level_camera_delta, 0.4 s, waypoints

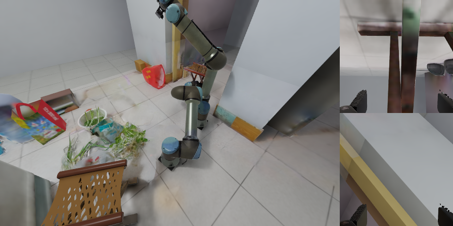R -34 70 1216, -3 27 96, -74 -65 16, 87. L 388 750 1271, 64 30 71, -74 0 67, 88. Camera 915, 0 71 70, 100 0 0

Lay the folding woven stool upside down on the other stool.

R500500500500500500500 L516511516502500498496
